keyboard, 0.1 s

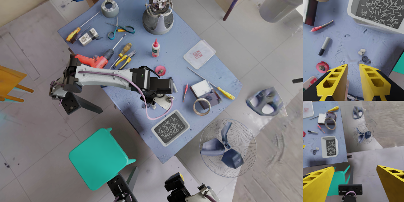R 123 599 -187, 39 88 26, 56 0 -83, 94. L 20 796 176, 23 97 -5, -54 8 -84, 25. Camera 903, 0 98 20, 100 0 0

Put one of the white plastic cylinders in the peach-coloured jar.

L> a1 f9 s3 e1 j1 x1
